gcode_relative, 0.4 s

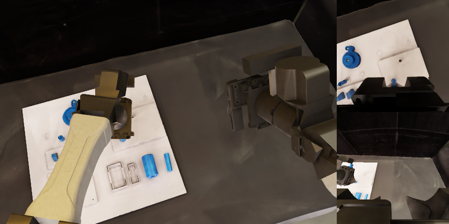R 339 -252 223, 75 0 -66, -1 -100 0, 74. L 437 26 49, 33 -11 -94, -33 -94 -1, 13. Camera 139 -5 766, 41 -14 -90, -33 -94 0

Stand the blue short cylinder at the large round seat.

T2 G91 G1 X-11.9 Y20.9 Z38.8 A0.2 B-0.1 C1.9 S0.0
